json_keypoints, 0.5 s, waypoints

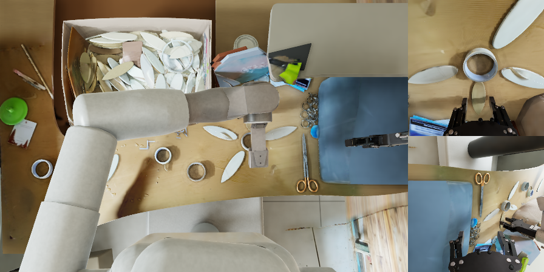R 285 -387 126, 1 58 -81, -4 81 58, 68. L 386 -131 21, 14 -4 -99, -5 100 -5, 44. Camera 152 1 988, 17 0 -98, 0 -100 0
{"right": {"points": [283.3, -456.5, 223.2, 286.4, -422.5, 100.0, 282.8, -350.8, 151.4]}, "left": {"points": [369.6, -126.7, 139.4, 384.9, -99.6, 19.2, 388.1, -163.2, 22.1]}}

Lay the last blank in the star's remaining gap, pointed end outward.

{"right": {"points": [283.2, -456.6, 223.2, 286.4, -423.3, 99.5, 282.7, -350.1, 151.8]}, "left": {"points": [323.5, -13.3, 238.5, 333.8, 17.5, 118.6, 328.3, -46.6, 119.0]}}
